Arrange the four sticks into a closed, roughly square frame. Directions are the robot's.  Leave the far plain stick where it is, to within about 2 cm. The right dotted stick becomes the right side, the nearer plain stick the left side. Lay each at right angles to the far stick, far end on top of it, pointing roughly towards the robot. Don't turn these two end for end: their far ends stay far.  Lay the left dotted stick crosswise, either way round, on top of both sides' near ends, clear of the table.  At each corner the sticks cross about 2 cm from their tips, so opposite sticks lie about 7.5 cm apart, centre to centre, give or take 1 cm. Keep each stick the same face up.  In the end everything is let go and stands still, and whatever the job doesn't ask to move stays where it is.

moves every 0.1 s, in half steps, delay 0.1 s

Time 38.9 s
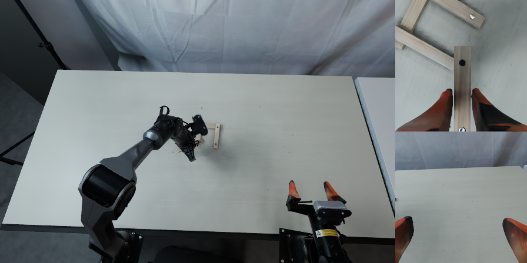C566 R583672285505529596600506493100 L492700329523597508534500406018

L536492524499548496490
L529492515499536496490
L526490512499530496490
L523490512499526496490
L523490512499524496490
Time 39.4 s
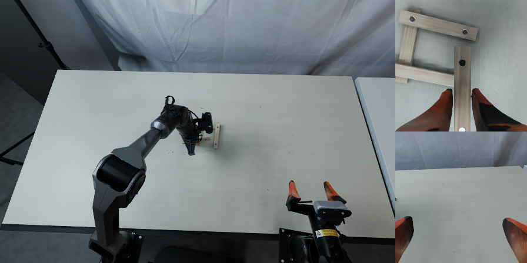C566 R583672285505529596600506493100 L496701334524597501507500400018

L523490512499524496490
L519490507499518496490
L519488507498518494490
L521488506496518495490
L519488504498516494490
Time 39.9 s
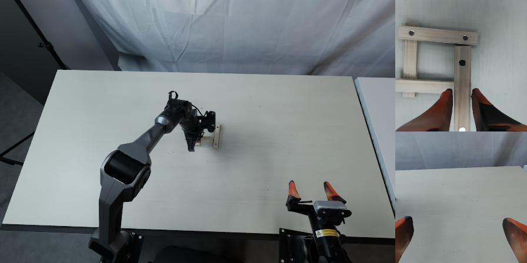C566 R583672285505529596600506493100 L498702337524597498493499400018

L516488500499510496490
L512488498499506496490
L512488498
L512488498
L512488498
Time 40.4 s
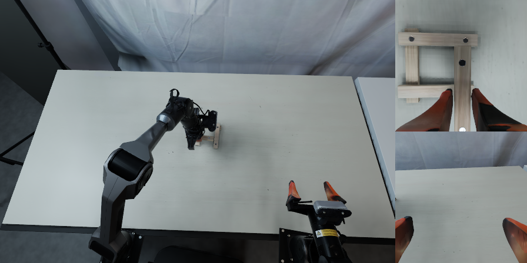C566 R583672285505529596600506493100 L499702337524597496488499401018

L509488498
L507492496
L504496499
L503496500
hold
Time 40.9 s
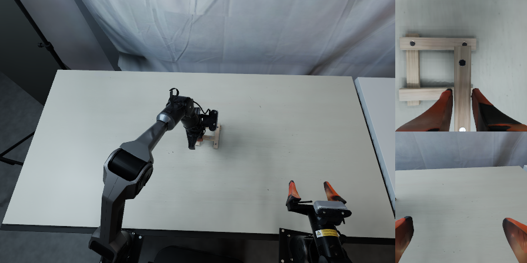C566 R583672285505529596600506493100 L500701337525597495487498401018

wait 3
L516512497
L527522495
L530528495
L527532498
L521528503
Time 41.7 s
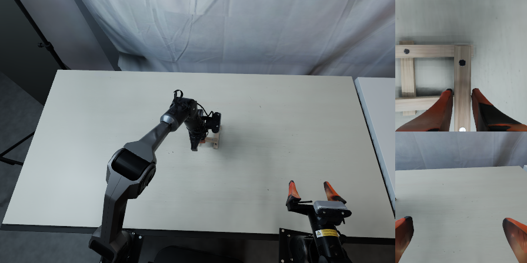C566 R583672285505529596600506493100 L503703336525597494485497401018

L515526506
L512522505
L512520505
L510522502
L507524502
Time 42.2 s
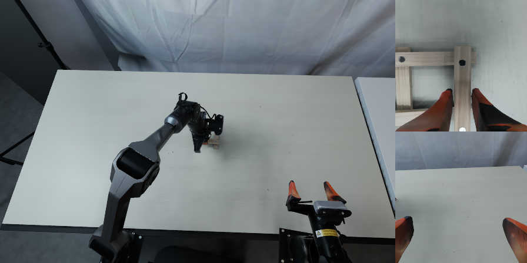C566 R583672285505529596600506493100 L506707336525597494485498401018

L504522502
L501518502
L500514500
L500512500
L500510500
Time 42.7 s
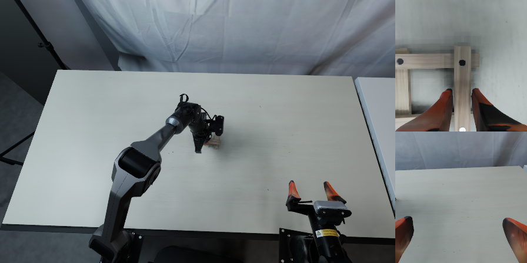C566 R583672285505529596600506493100 L506709336525597495486498401018

L500510500
L499508498
L502506499
hold
hold
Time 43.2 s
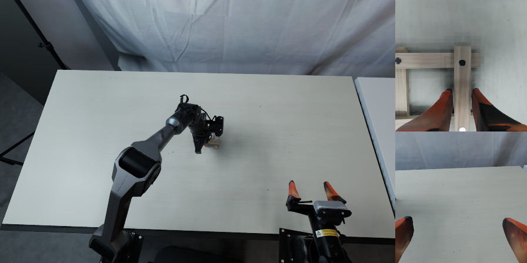C566 R583672285505529596600506493100 L506710336525597495487498401018

hold
hold
hold
L500498500500500500518
L498498501500500500518
L500498500500500500515
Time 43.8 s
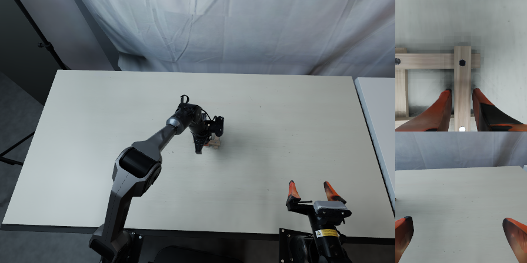C566 R583672285505529596600506493100 L506710336525597495487498401026

hold
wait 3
L500482500
L500466500
L494446502502500499500
L487430503506502498500
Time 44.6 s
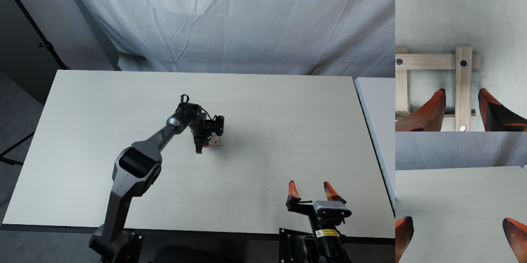C566 R583672285505529596600506493100 L507709336525597495488498401034

L468420506507502496500
L451418510507502496500
L445436510506500498500
L447454505504502499500
L466474500
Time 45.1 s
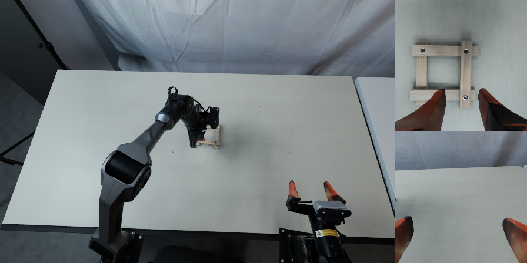C566 R583672285505529596600506493100 L501695338529596499489502401034

L479486497
L489492496
L492494496
L492494496
L492494496
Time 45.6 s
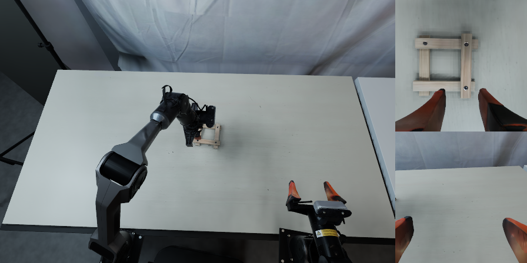C566 R583672285505529596600506493100 L499694338529596499488503401034

L495494497
L496496498
hold
hold
hold
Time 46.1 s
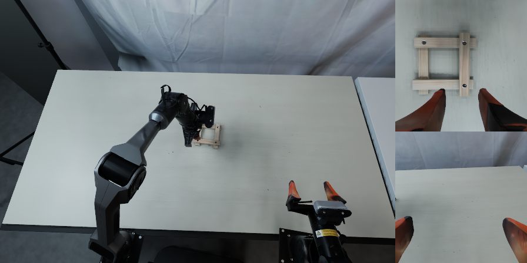C566 R583672285505529596600506493100 L498693338529596499487503401034

hold
hold
hold
hold
hold
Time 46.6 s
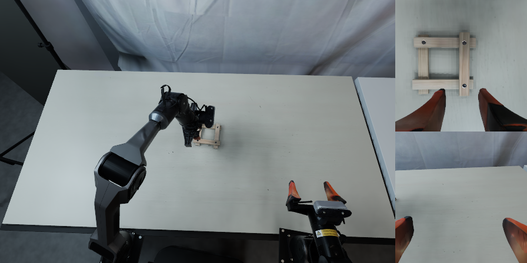C566 R583672285505529596600506493100 L498693338529596499487503401034

hold
hold
hold
hold
hold
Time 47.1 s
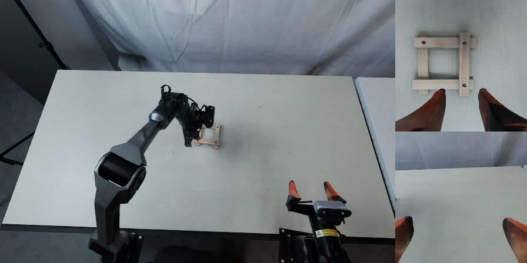C566 R583672285505529596600506493100 L498693338529596499487503401034

done
